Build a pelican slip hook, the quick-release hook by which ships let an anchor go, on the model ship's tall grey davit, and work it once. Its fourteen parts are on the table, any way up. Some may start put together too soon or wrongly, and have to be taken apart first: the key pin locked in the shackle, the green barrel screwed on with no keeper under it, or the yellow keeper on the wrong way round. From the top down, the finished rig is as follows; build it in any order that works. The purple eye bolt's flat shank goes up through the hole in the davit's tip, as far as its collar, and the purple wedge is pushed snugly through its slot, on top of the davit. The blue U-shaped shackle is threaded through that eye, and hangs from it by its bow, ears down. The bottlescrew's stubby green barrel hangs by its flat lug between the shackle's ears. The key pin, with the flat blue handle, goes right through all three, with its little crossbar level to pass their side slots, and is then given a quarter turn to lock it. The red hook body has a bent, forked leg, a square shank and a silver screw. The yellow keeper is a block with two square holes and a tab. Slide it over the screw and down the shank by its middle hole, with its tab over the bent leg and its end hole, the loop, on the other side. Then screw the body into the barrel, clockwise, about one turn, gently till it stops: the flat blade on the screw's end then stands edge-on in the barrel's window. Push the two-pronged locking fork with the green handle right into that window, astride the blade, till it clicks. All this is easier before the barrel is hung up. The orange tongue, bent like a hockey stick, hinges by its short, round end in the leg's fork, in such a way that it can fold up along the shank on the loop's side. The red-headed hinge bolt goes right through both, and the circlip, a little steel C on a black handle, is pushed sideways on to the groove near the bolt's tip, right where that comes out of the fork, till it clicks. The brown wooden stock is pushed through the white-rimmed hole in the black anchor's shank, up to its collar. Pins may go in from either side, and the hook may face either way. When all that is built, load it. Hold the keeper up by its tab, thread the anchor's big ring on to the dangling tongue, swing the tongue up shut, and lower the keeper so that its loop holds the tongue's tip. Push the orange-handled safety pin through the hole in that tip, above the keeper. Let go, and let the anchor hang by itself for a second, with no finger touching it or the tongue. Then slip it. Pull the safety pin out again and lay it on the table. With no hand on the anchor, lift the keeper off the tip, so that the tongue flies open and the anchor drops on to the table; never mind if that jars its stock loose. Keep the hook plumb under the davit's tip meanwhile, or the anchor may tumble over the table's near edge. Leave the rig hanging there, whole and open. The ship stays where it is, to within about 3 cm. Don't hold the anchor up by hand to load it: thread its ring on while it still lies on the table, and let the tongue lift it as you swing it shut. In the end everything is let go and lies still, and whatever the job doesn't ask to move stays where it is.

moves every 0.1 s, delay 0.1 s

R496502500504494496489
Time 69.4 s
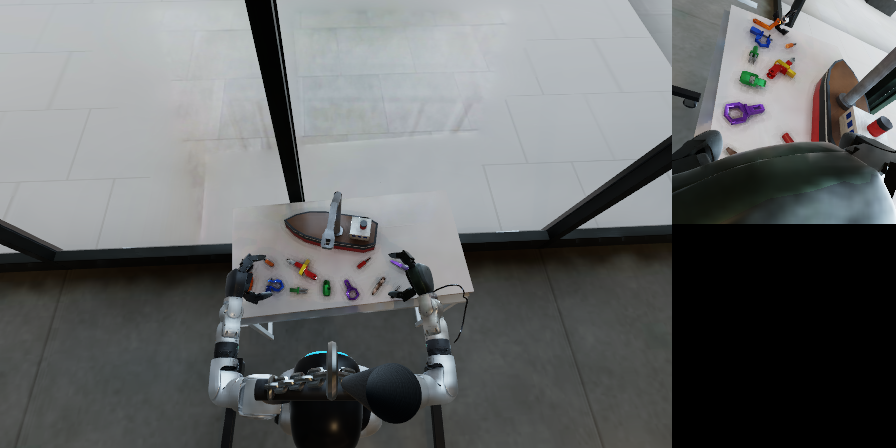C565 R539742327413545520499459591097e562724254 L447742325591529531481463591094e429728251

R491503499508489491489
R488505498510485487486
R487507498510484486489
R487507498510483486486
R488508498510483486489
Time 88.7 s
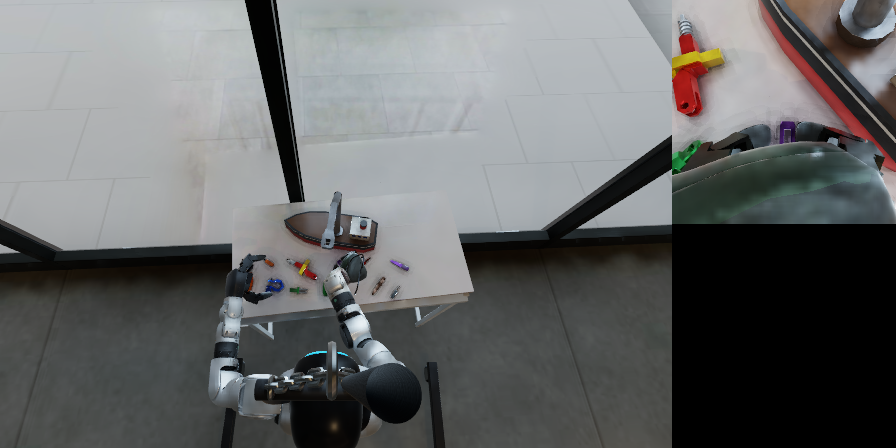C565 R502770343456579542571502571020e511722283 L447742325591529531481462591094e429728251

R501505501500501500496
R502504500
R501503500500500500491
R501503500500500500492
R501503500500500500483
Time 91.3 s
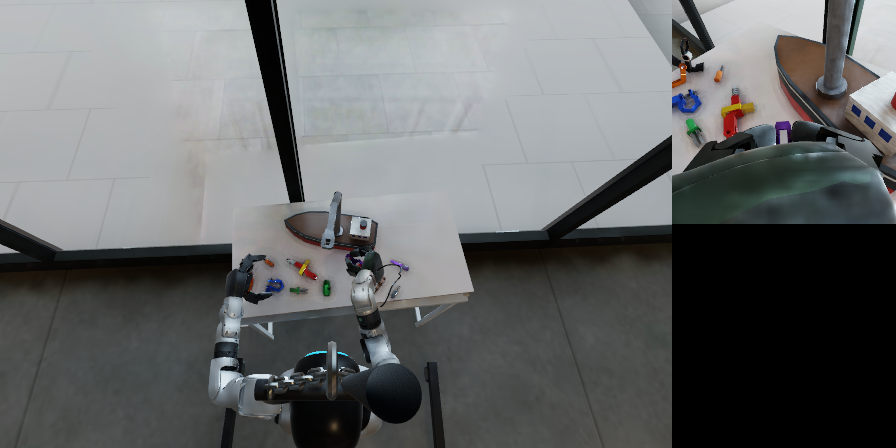C565 R510747340427547549561513578013e525733274 L447742325591529531481463591094e429728251

R509471496513493520492
R509472496513493519492
R510472497514494519492
R509474496514494519492
R509474496514494519492
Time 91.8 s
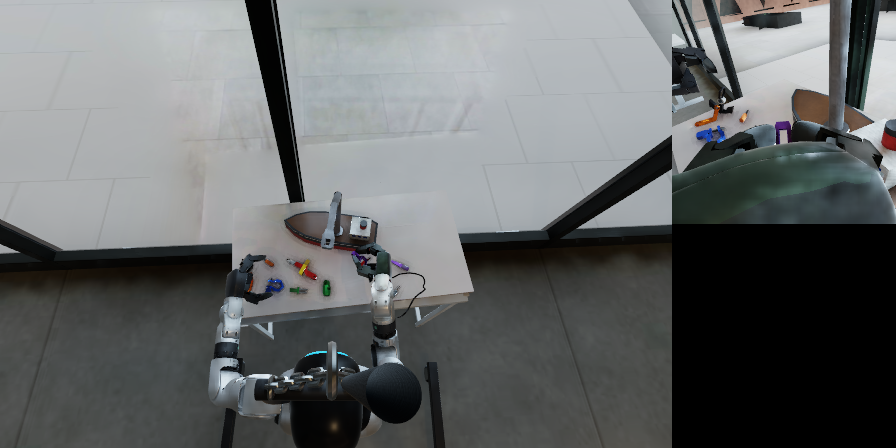C565 R513735338412513546548513587013e531736269 L447742325591529531481462591094e429728251

R509475496513494519492
R509476496513494519492
R507478495512495520492
R505481494511495521492
R504488496507497515492e498502495 Le500500500
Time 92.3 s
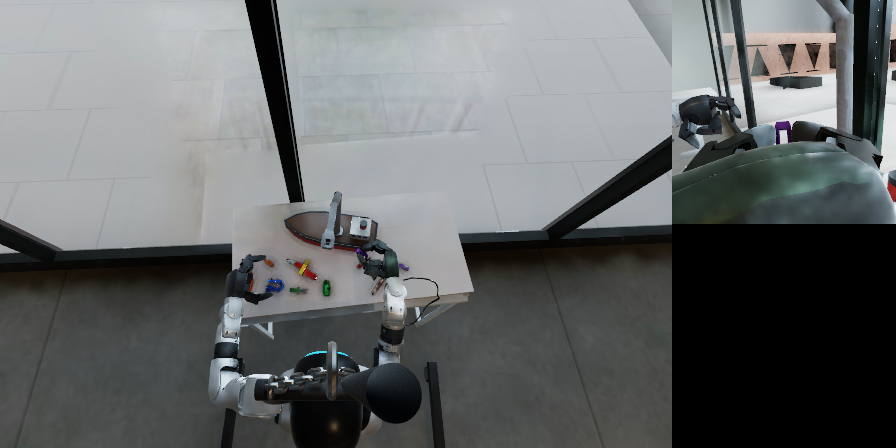C565 R515726337409480537537508593013e532737266 L447742325591529531481462591094e429728251

R504489496505498515492
R502493497503499510492e501501496 Le500500500
R502491496504498514492
R502494497503499510492e501501496 L500500500500501500491e499500500
R502496498502499508492e503501496 L500500500500501500491e500500500
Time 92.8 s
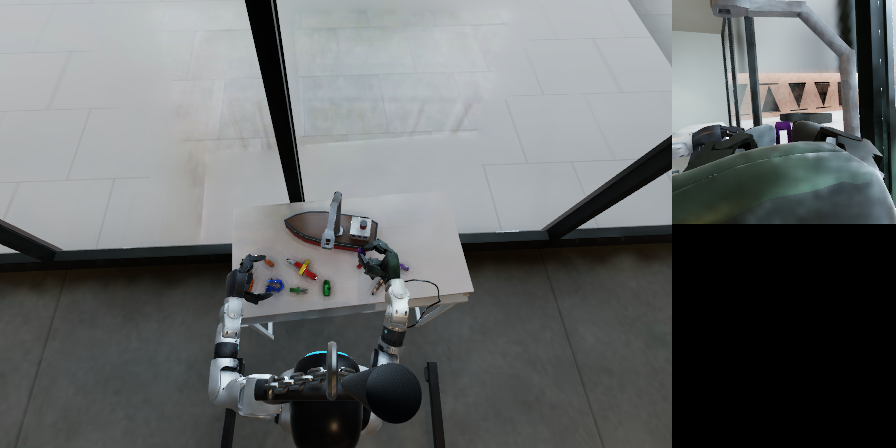C565 R515722336413463533532508594013e531737264 L447742325591529531481462591093e429728251

R503499498501500503492e507500496 L500500500500501500495e500500500
R501496497501499509492 L509496500494501496500
R499495497501499509492e500501496 L509495500494501496500e499499501
R501497498501500507492e503501496 L507495500496501496500e499499501
R502495497501499510492 L511494500492502494500
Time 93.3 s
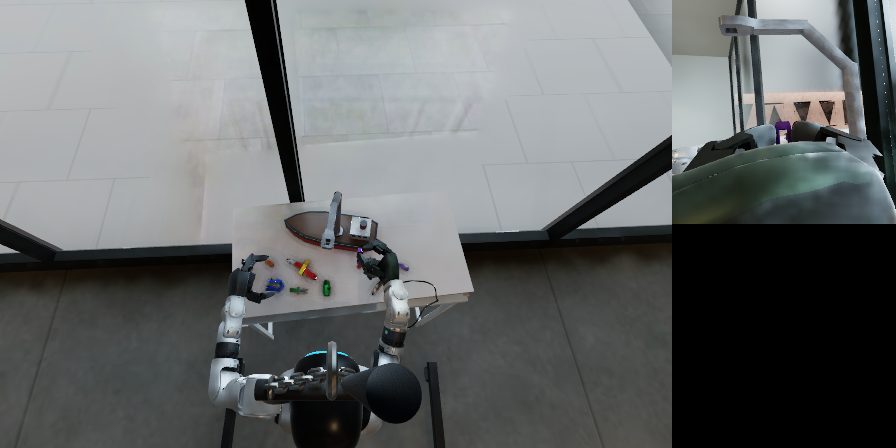C565 R516721336416456532531509595013e531738263 L449741325592527529480468593089e429728251

R500496497501499510492e500501496 L509495500493501495490e499499502
R501497497501499508492e502501496 L507496500496501497490e500499502
R500496497501499511492 L512494501493502495493
R500496497500499509492e500501496 L510494501494502495500e500499504
R499495496500499515492 L517491501490503492500
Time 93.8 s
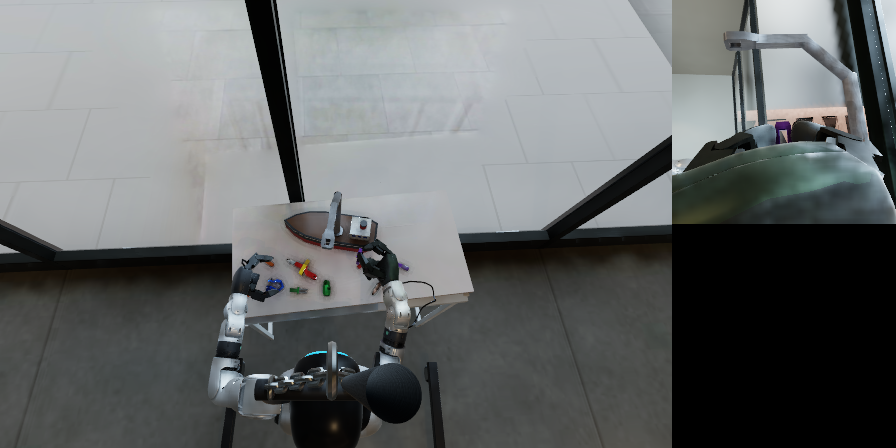C565 R514719335422445529527512596013e532738262 L454739325594523525480479596080e429728252

R501497497500499510492e500501496 L511494500493502494490e500500504
R501497498500500507492e503501496 L508495500496501496490e500500503
R500497497499499510492 L512494500493501494493
R499498497499499510492e500501496 L511494501494501495500e501500505
R501498498499500508492e503501496 L508495501496501497500e501500504
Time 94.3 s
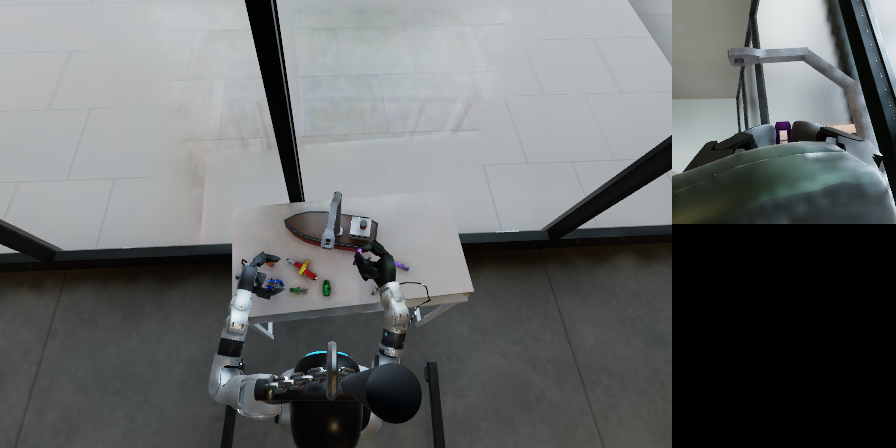C565 R513718334429436528523516596013e532738261 L458736325596517521480490598072e429728254

R500498497499499511492 L512494500493502495500
R499498497499499510492e499501496 L512494501494502495490e502500507
R500498498499499507492e502501497 L509495500497502496490e501500505
R499498497498498510492 L513495500493502494493
R499499497498499509492e500501496 L512494500494502495500e502500507
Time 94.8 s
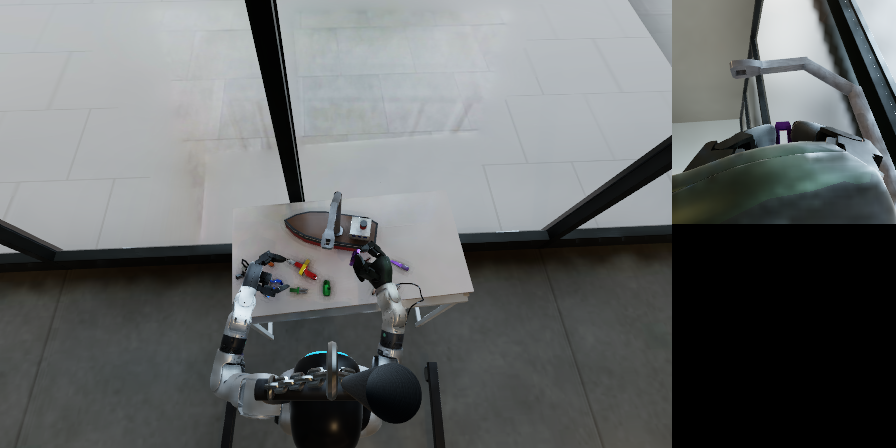C565 R512717333434430528521519596013e531739260 L461735325597513519481499598064e430728257

R501499498498500507492e503501496 L508496500496501497500e502500505
R499498497497498510492 L513494500493501495500
R499498497498498510492e500501497 L512494501494501495494e503501508
R497499497496497515492 L519491501490502492494
R499500498497498511492e499501496 L512495500493501494500e504501509
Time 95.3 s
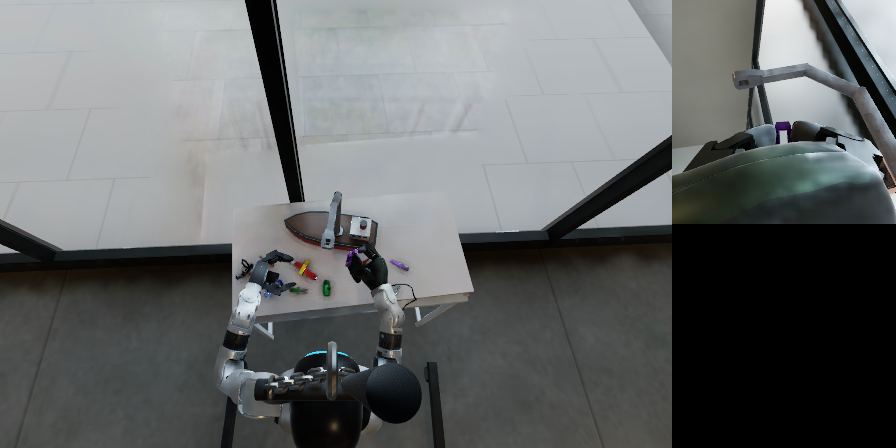C565 R511717333442424528515524596013e531739260 L466733325598508516483509598061e431728260

R501500498498500507492e503500496 L509496500496501496500e503500506
R499500497497498510492 L513494500493501494500
R499499497497499510492e500501496 L512494501494501495500e506501510
R497500497495497514492 L520491500490503492500
R499500498496498510492e499501497 L513494501493501495500e507501511
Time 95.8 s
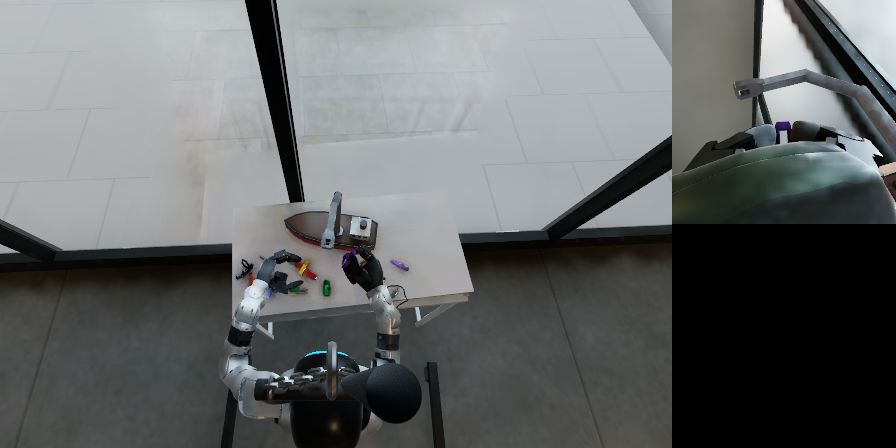C565 R509717332452418530508530595013e531739259 L472730325599501514486522597059e434729264

R501500499497499507492e502500498 L510495500496502496500e505500507
R498500497496497510492 L514494501493501495500
R499500498496498509492e501501497 L513493501495502495500e509501511
R497501497495497513492 L521491501491502493500
R498501497496498509492e501501497 L513495501494501496500e510501510
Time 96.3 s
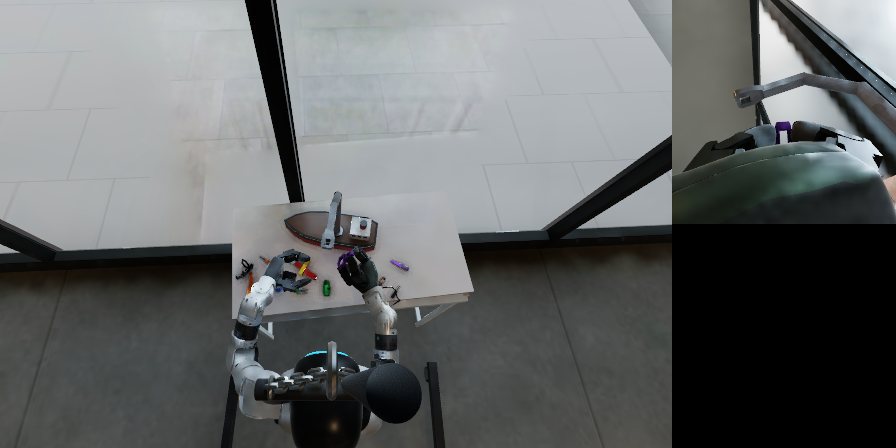C565 R507717331459414532502534594013e531739258 L478728326599495513489531595059e438729268

R499501498495497511492 L520493501492502494500
R500500498497498508492e502500498 L511497501495501497500e509500509
R500501498496498509492 L516495501493502495500
R500500498498499506492 L516496501495501497500
R502500499498500504492 L519495501496502497500
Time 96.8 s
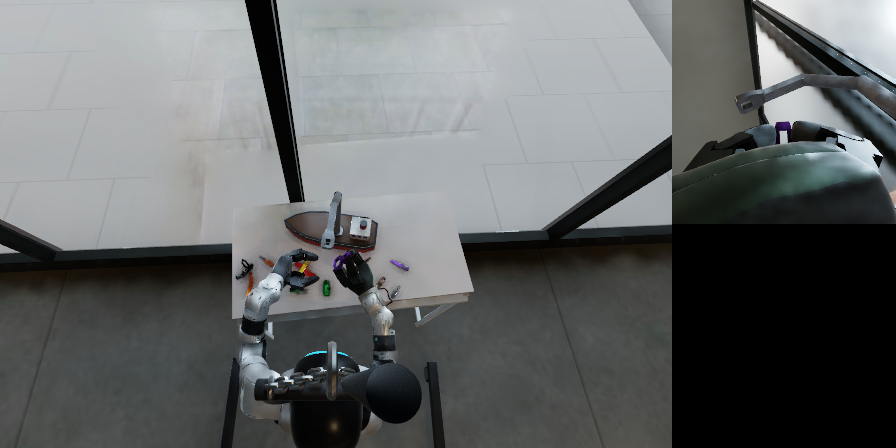C565 R505717331467412535494539592013e531739258 L485725326599489512493541591059e443730272

R502500499499500503492 L517497501
R503500499499500503492 L515497501
R503500499 L513498501499501499500
R503500499 L512498500
R502500500 L512498500498502500500e501496505
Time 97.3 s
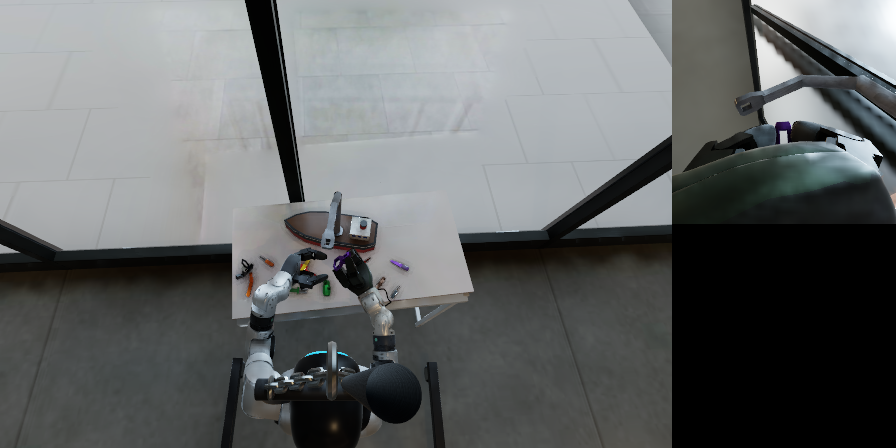C565 R505717331468412535493539592013e531739257 L489724327598487513494542590059e448730275

L512497500e500495506
L513497499499503499500
L510497499
L507498499
L506498499
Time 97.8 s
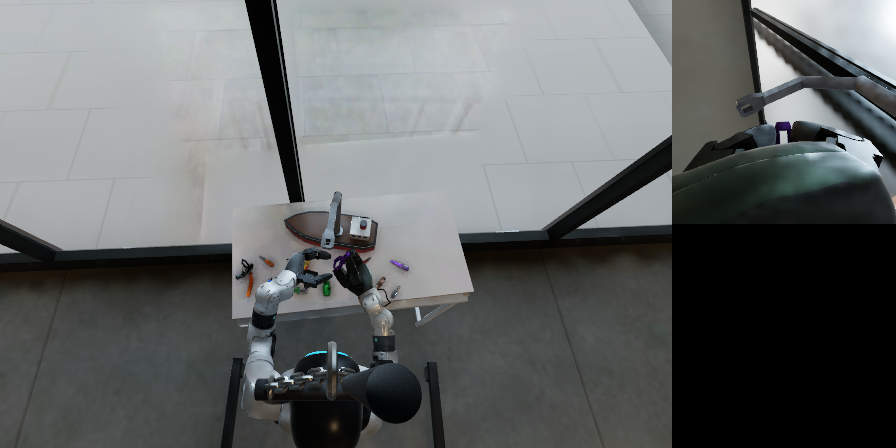C565 R505717330469412535492539592013e531739257 L492724327598488513494544590059e449729276

L506498499
L505498499
L505497499
L504498499
L502499500
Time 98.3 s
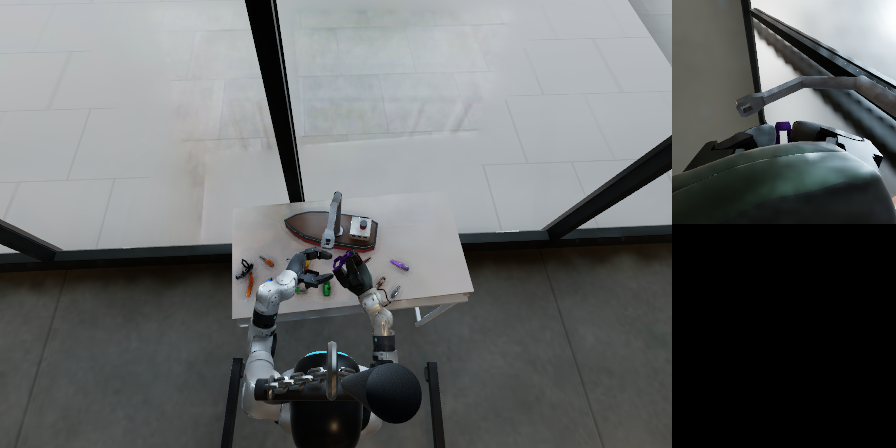C565 R505717330469412535492539592013e530739257 L493724327599487512495543590059e449729276

hold
hold
hold
hold
L505499501502501499500
L509498502504501498500
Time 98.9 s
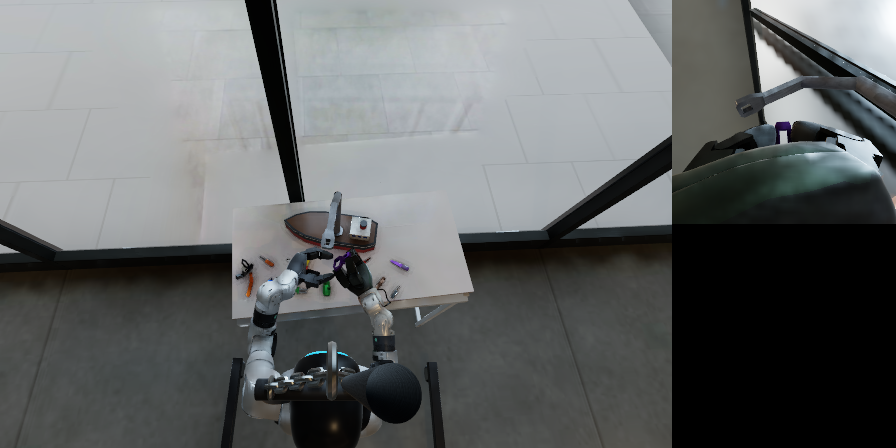C565 R505717331469412535492539592013e530739257 L494724327599487511496543590059e449729276

L508499503504501499500
L507499503504500499500
L507500502503501499500
L507499503504501498500
L506500502503501499500
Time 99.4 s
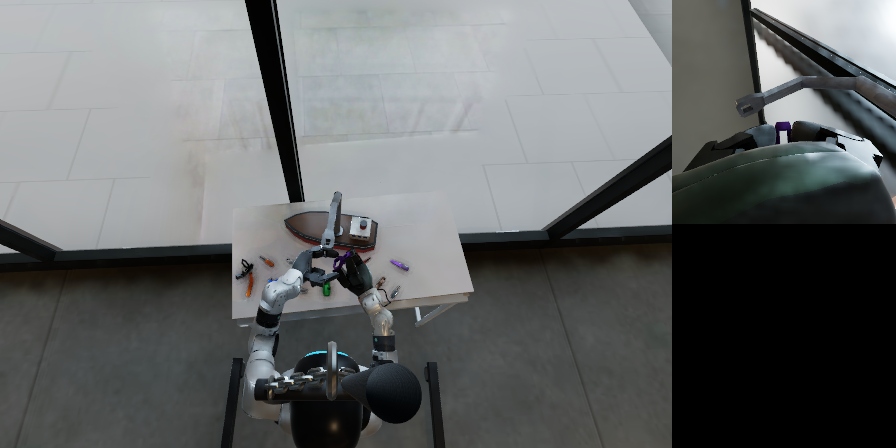C565 R505717331469412535492539592013e530739257 L498723328598483507500539592059e450729277

L505499502
L505499501
L503500501500499500490
L501501502500499501490
L500501502500499501484
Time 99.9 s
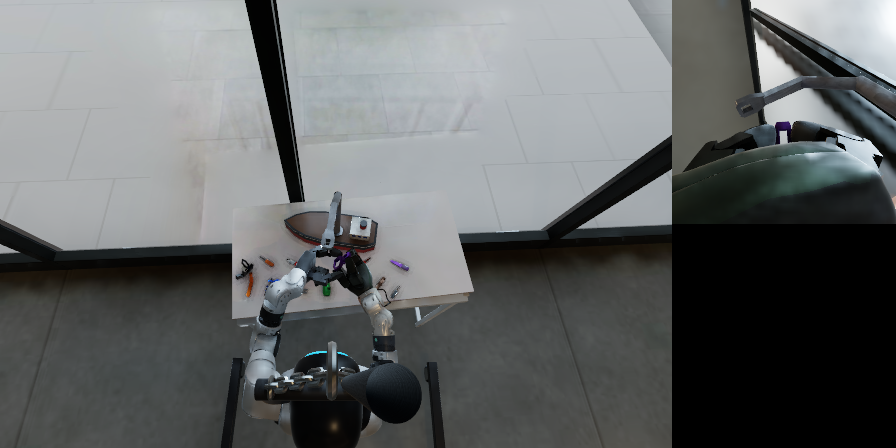C565 R505717331469412535492539592013e530739257 L500722328598482506501537593054e451729277

L499501501500499501488
L499501501500499501460
L499501501500499501460
L499500500500499501467
L499500500500499500467
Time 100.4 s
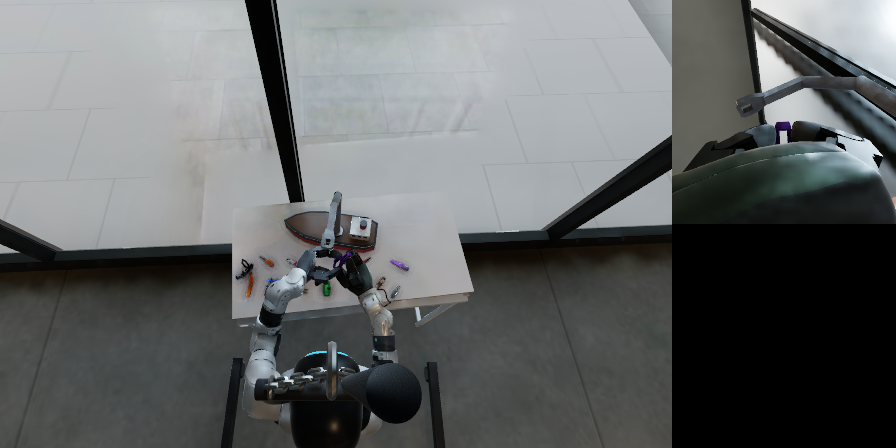C565 R505717330469412535492539592013e530739257 L500722328598483507500537593037e451729277

L499500500501500500467
hold
hold
hold
hold
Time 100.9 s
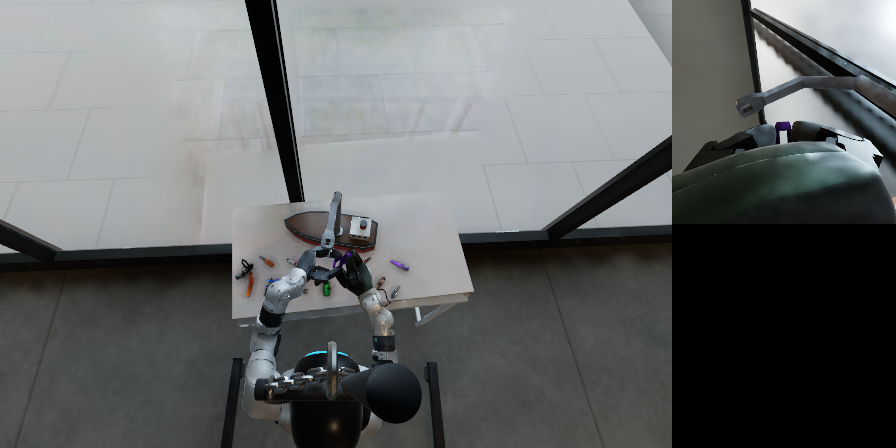C565 R505717330469412535492539592013e530739257 L499722328598483507500537593037e451729277

R501500500500500500520
R501500500500500500520
R501500500500500500516
R500500500500500500510
R500500500500500500508
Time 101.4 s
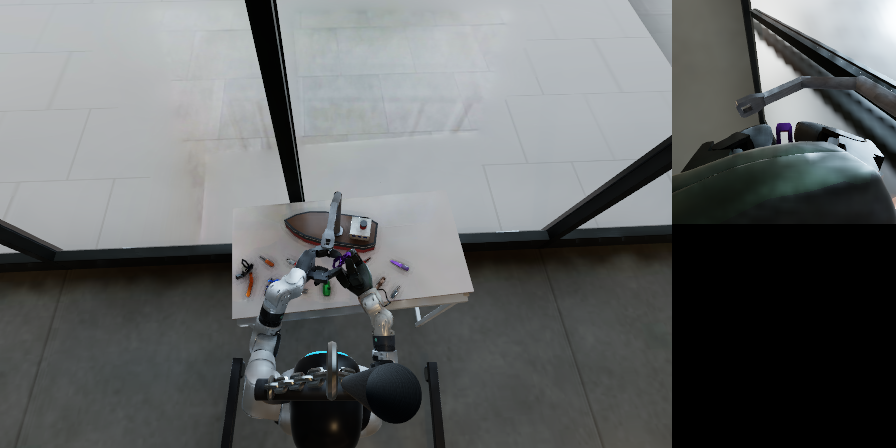C565 R505717330470412535492539592020e530739257 L499723328598483507500536593037e451729277

R500500500500500500506
R500500500500500500505
R500500500500500500505
R505513495500500500505
R510526490500500499505
R508524492
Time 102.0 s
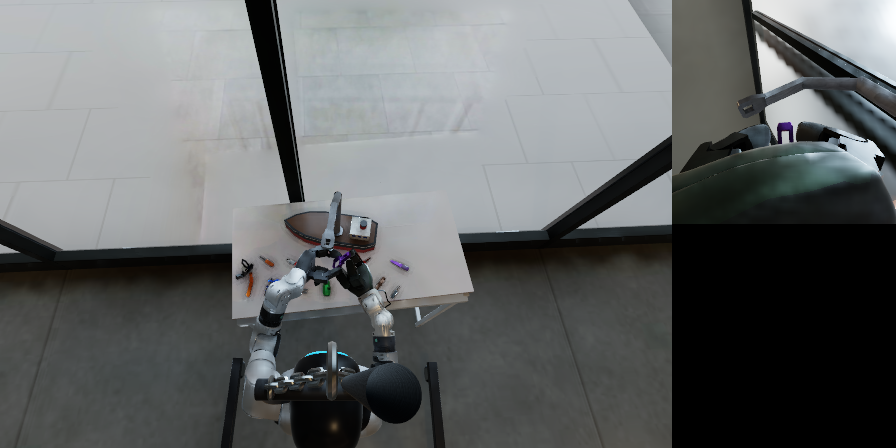C565 R507719329471411535492539592022e531739257 L499723328598483507500536593037e451729277

R511521495499500491500
R516521498499499484500
R521523499498498478500 L498493500502500493490
R521521501497498478500 L496486499505500487490
R520518502497499478500 L493480500508500482490
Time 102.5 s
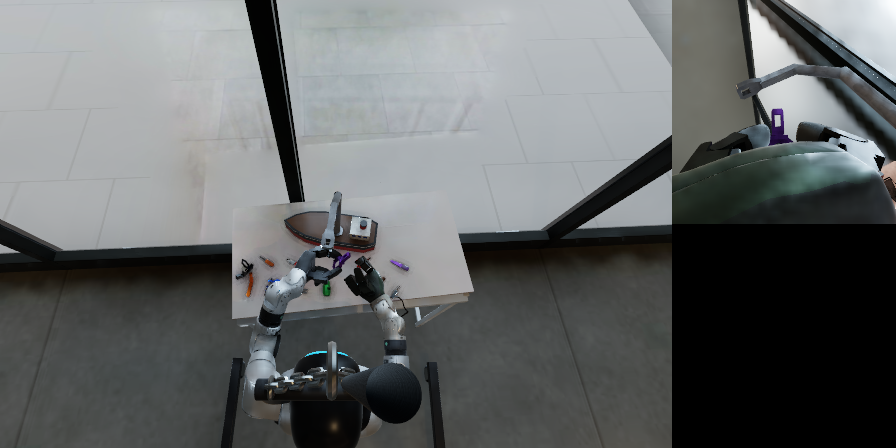C565 R513729328454419536498541591022e538738254 L499722328598479507501536593037e451730276

R520517503497499478500 L493475499510501480490
R520515504497499478500 L493475499510501480490
R522514505497499477500 L493475499510501480490
R522513505498499477500 L494476499510501480490
R522513505498500477500 L493477500509500479490
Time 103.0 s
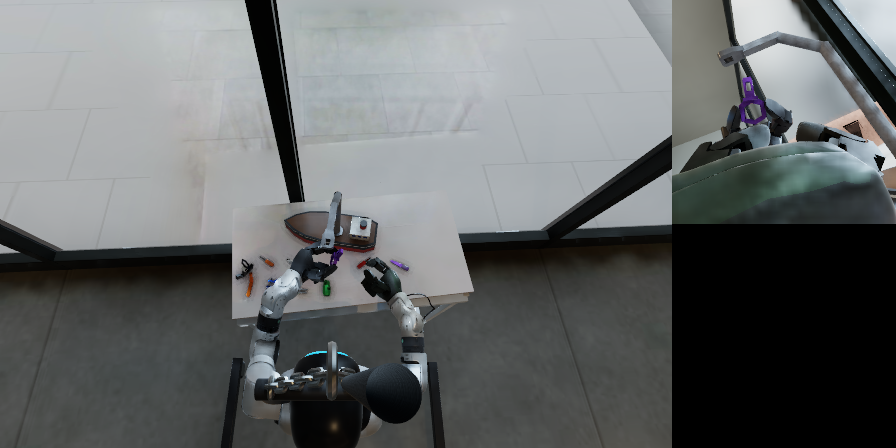C565 R522736329427443537511544589022e549734256 L496712328587450501511520597037e451732272

R522513505498500477500 L492478499509500479490
R521513505497499478500 L492478499509501480490
R522513506497499477500 L492478499509501480490
R523512506497500477500 L493478499508501480490
R523513506497500476500 L495485499506501486490
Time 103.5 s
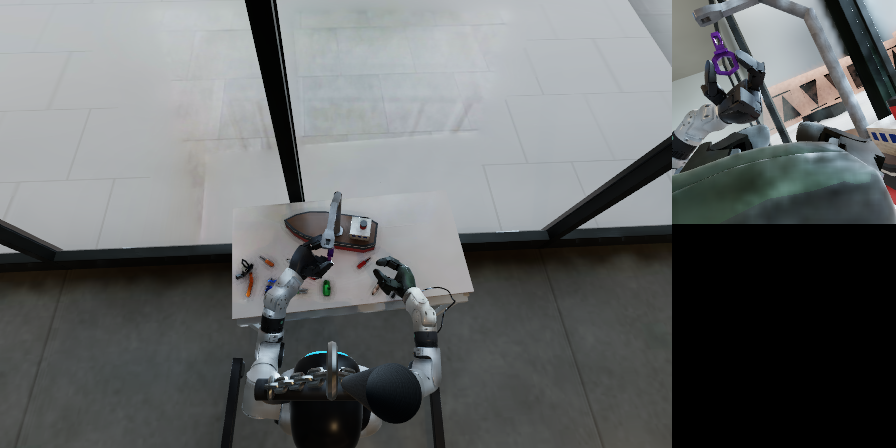C565 R530741331412470536522541588022e556729259 L493703328568427493515504599037e454734271

R523513506498500476500 L497493500503501493490
R523513506498500476500 L500497499
R524512506498500477500 L501498499
R525511507498500476500 L502497499
R525511507498500476500 L502497499
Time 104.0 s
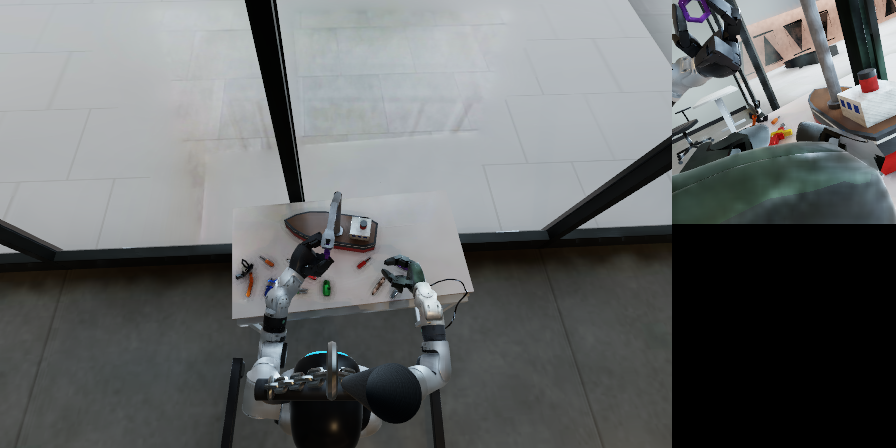C565 R537746333406502533532535588022e560724262 L492702328564424491515501599037e456734271

R525512506498500476500 L502498499
R526512506498501476500
R526511507499501475500
R526511507499501475500
R527511508499501475500
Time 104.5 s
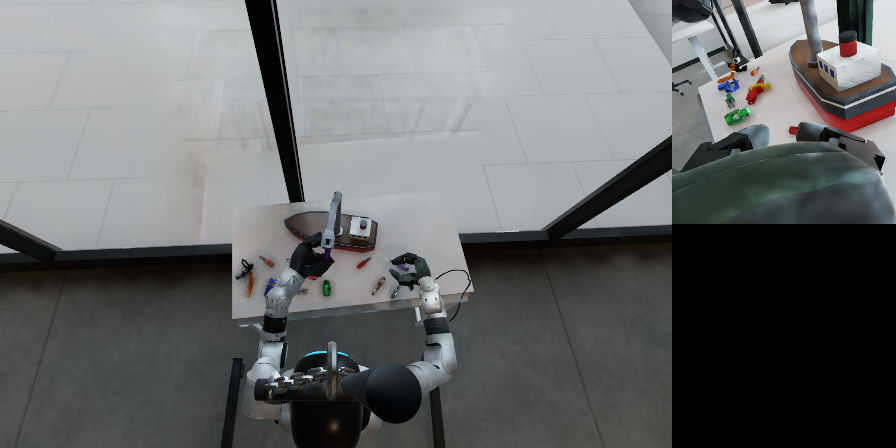C565 R544751335410533530539526588022e562720266 L492701328564423490516501599037e456734271

R528511508498501475500
R528512508498501475500
R528513507498501474500
R528514507499501474500
R526513507500500476500
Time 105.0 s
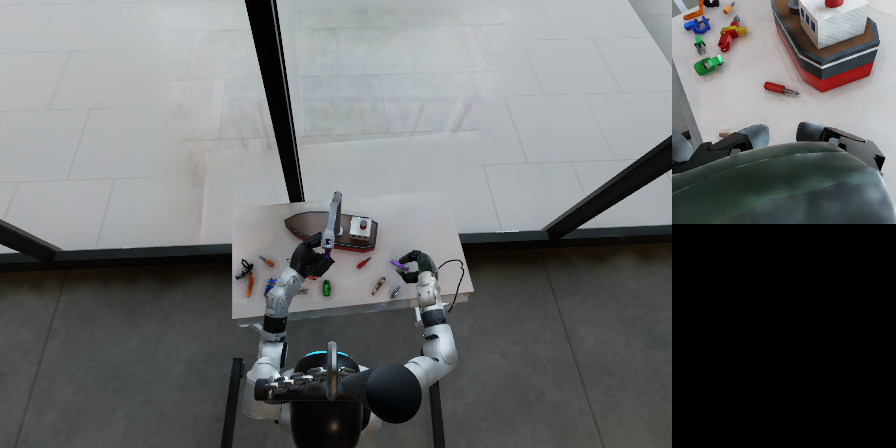C565 R551758337426562525543515589022e561718270 L492701328564423490516501599037e456734271

R521508505500501483500
R515507505500501488500
R512507505501502491500
R511508505501502492500
R512505505502502493500
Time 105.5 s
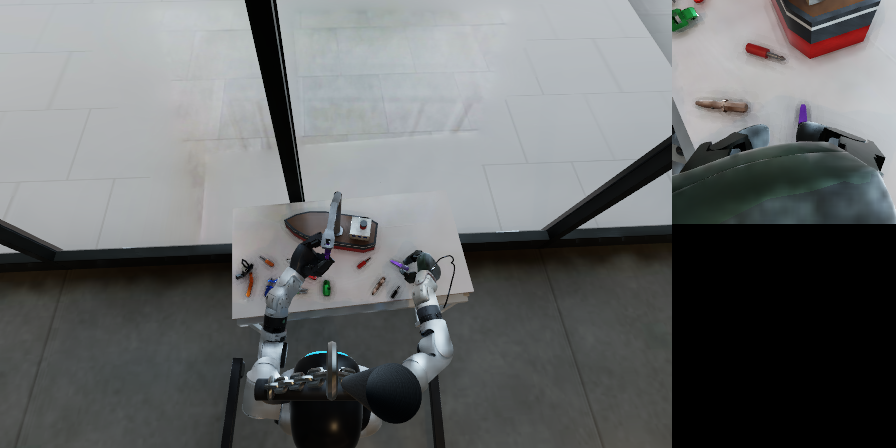C565 R554764338436574523544510589022e559718273 L492701328564423490516501599037e456734271

R511504505502501493500
R510504505501501494500
R510504505501501494500
R510503504501501494500
R510499503502502495500
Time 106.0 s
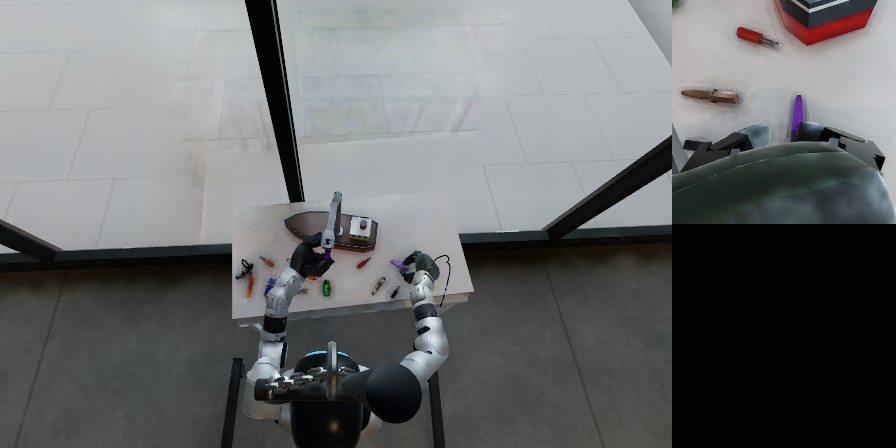C565 R555767339440577523544508589022e557719274 L492701328564423490516501599037e456734271

R508497503502502497500
R507496503502502498500
R508496502501502498500
R508496503501502498500
R507497502
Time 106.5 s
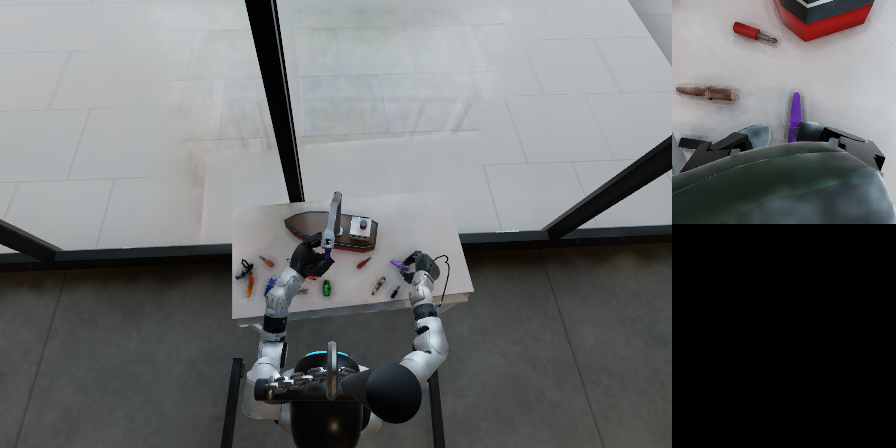C565 R556767339442578524545506589022e557719275 L492701328564423490516501599037e456734271

R506497502
R503498501
R502499501
hold
hold
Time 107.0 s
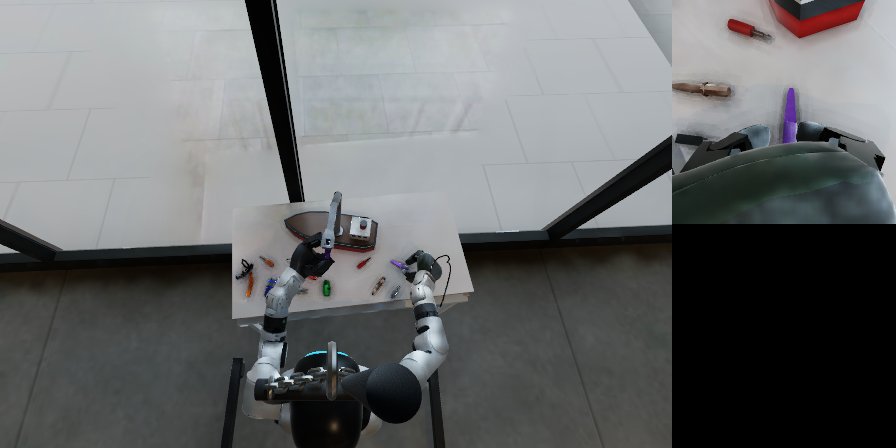C565 R557767340443578525546506589022e557719275 L492701328564423490516501599037e456734271

hold
hold
R499505500499499500500
R498509500
R497512500498500500500
R496512499497500501500
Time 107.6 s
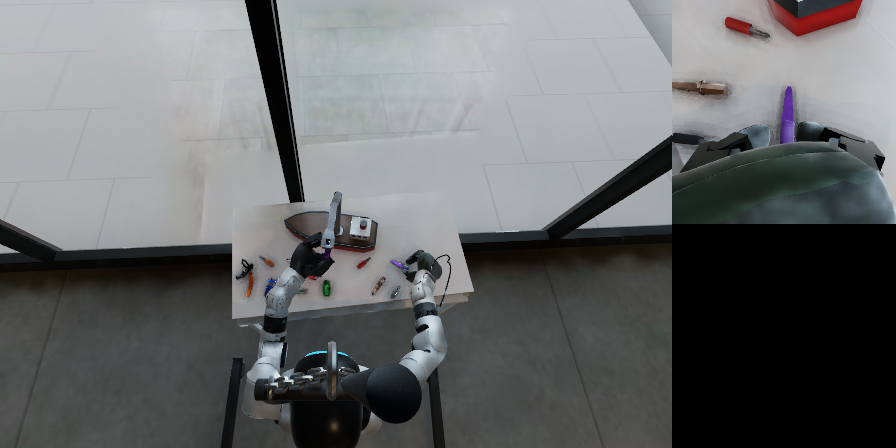C565 R557768340443578524546506589022e556719276 L492701328564423490516501599037e456734271

R497510499
R498509499
R497508499
R497507499499499500496
R498505499
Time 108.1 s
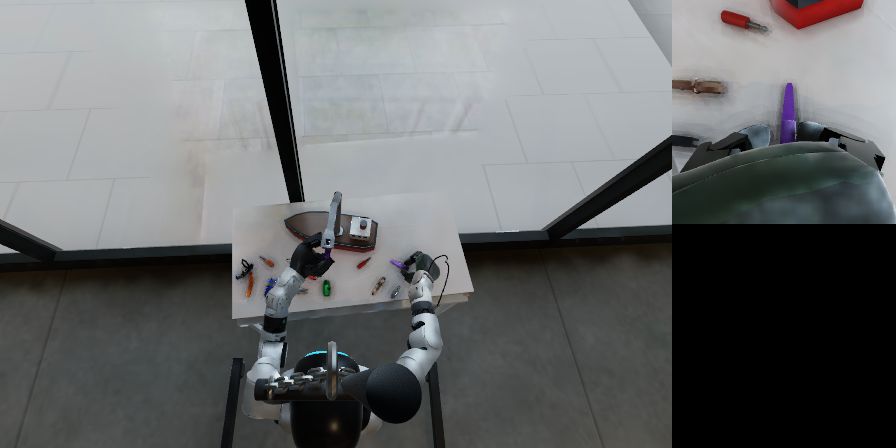C565 R557771340442578523546508588022e554720277 L492701328564423490516501599037e456734271

R498505499499499499489
R497506499500499500490
R496505499500499500482
R497504500500500500485
R498503499499500500492
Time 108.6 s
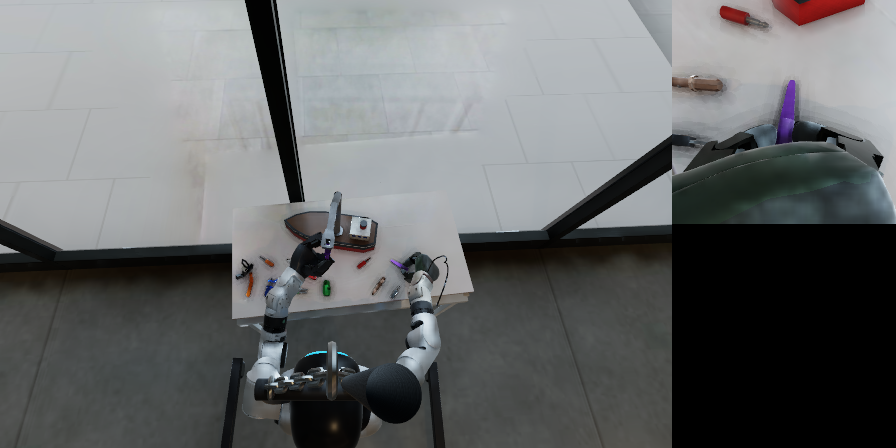C565 R557772340442578523546508588013e553720278 L492701328564423490516501599037e456734271

R498503499499500500492
R498502499499499500492
R498502499
R497502499
R498502498
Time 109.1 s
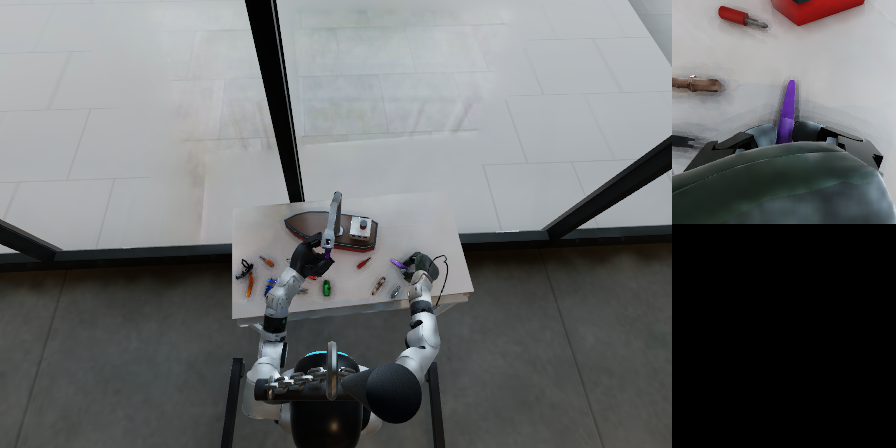C565 R557772340442578523546508589013e553720278 L492701328564423490516501599037e456734271

R498502499
R498502499
R500502498
R500502498
R499501499
R500501499
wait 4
R500486499
R500471499501500499492
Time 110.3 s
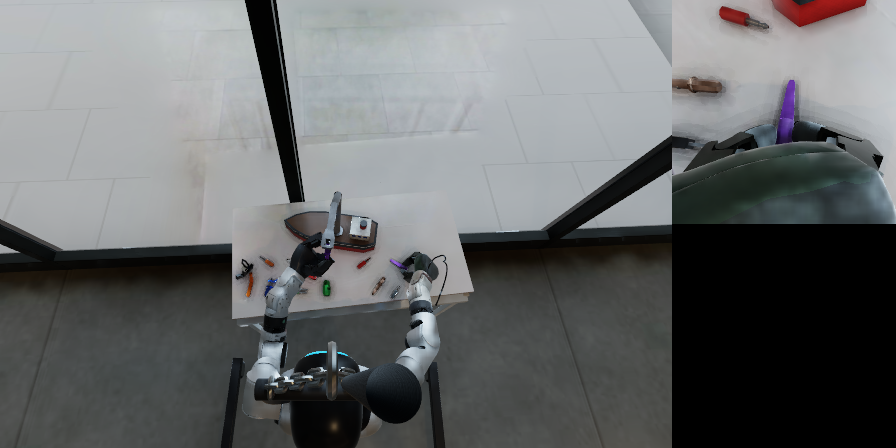C565 R556772340442579521545509589012e555720276 L492701328564423490516501599037e456734271

R493455498508498498492
R490442500517497496492
R483440500522495495492
R482442500524495495492
R484443500525495495492
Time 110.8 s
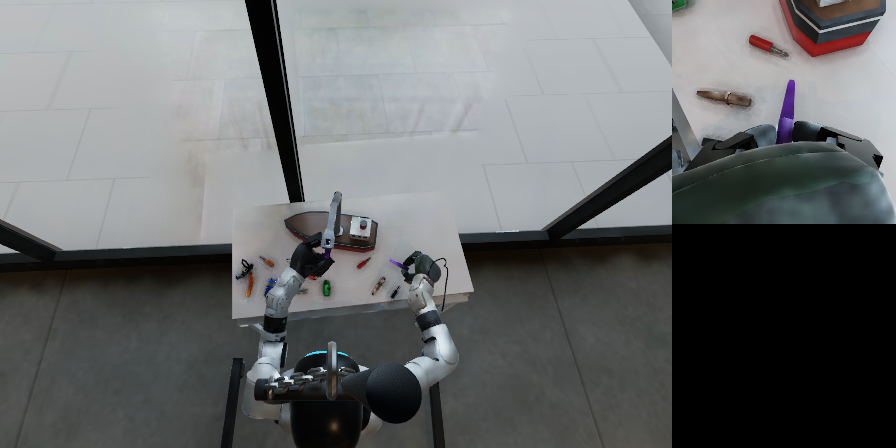C565 R552755336446578530540493591012e563717268 L492701328564423490516501599037e456734271

R487443501525496494492
R486444500525495493492
R487446499526496493492
R488447498526496493492
R489447498526496492492
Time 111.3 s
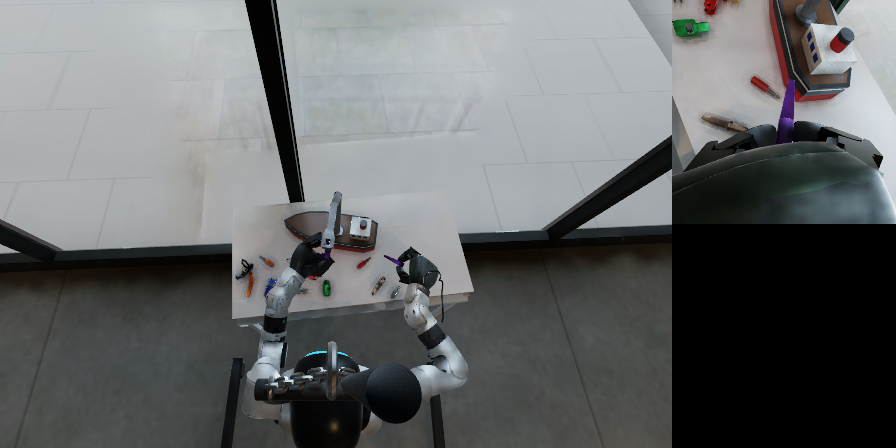C565 R546739333448572547532465588012e566716261 L492701328564423490516501599037e456734271

R488446498526495492492
R488448496526496492492
R488450495525496492492
R488450495525496492492
R487451495525496492492
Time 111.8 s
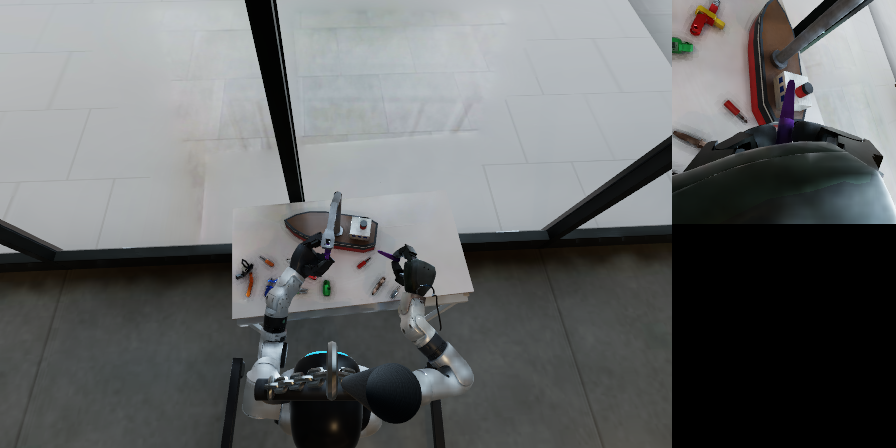C565 R539720331451558565520434573012e568714258 L492701328564423490516501599037e456734271

R487452494525496492492
R486453493525496492492
R484453492525495492492
R483454492525495492492
R483455492525495492492
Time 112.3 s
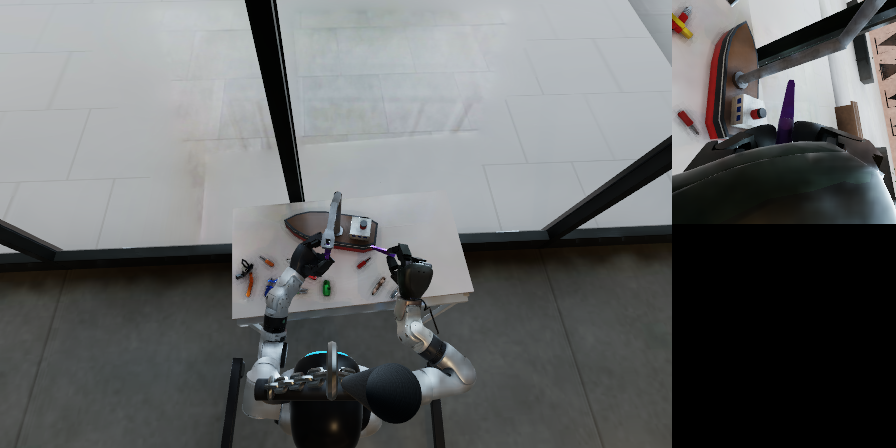C565 R533704329451542576509415552012e568712260 L492701328564423490516501599037e456734271

R481456491525495493492
R480457491524495493492e497498513
R478458490524495493492
R477459491523496493492
R479470493517497494492
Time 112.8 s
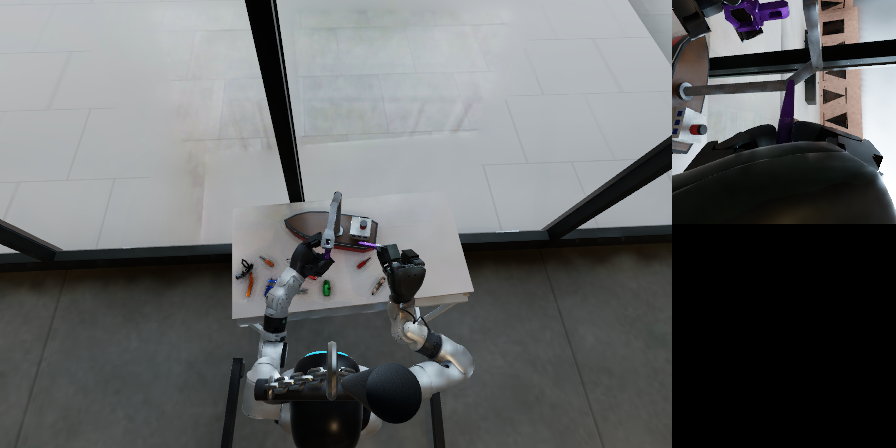C565 R522686325446519582495402519012e567711266 L492701328564423490516501599037e456734271

R483482495511499497492
R488490497506500498492
R490491497505500499492
R493492498505501499492
R493492498505501500492
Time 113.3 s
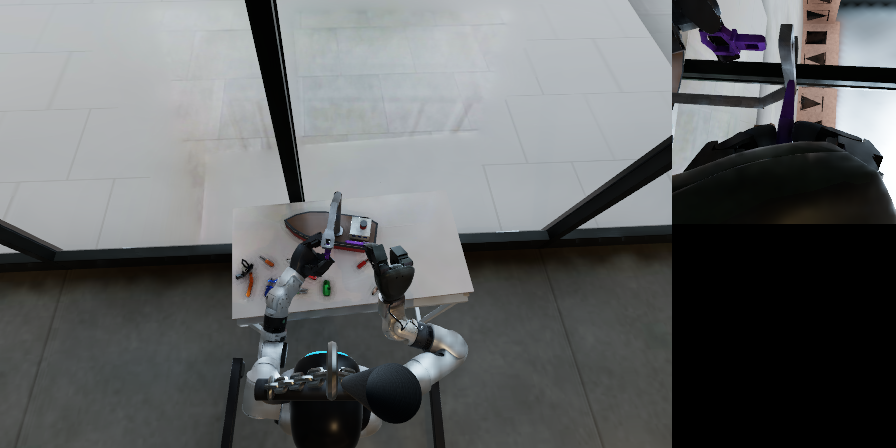C565 R516682325445514582491401511012e564709273 L492701328564423490516501599037e456734271

R494491498505500500492
R494491498505500499492
R495491498505500499492e494505505
R498492498504501500492e495505503
R501492498504501501492
